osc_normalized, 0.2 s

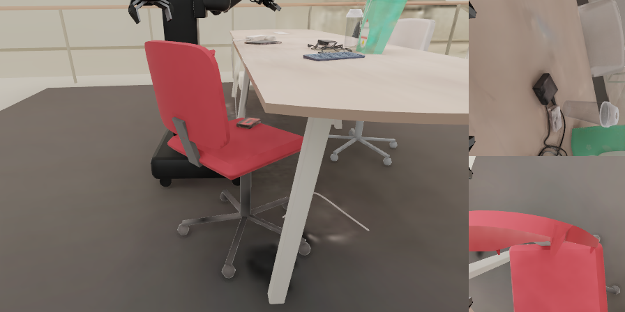R -228 -734 161, 21 -23 -95, 80 60 4, 107. L 360 431 204, 75 -31 -58, -39 -92 -1, 107. Camera 17 -1898 202, 1 91 -41, 100 -2 -1

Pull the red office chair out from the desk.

[0.011, 0.001, 0.001, 0.000, 0.000, 0.000, -1.00, 0.000, 0.000, 0.000, 0.000, 0.000, 0.000, -1.00]
